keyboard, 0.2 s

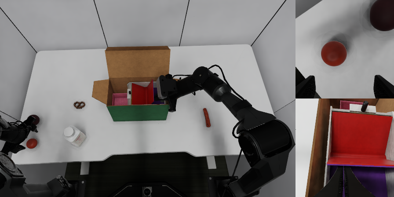R 38 707 332, -66 75 4, -6 -10 99, 0. L -477 789 191, -6 99 8, 50 -5 87, 68. Camera 880, 0 91 42, 100 0 0

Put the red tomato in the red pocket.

R> a1 r2 w1 j1 L> a4 f3 s2 z2
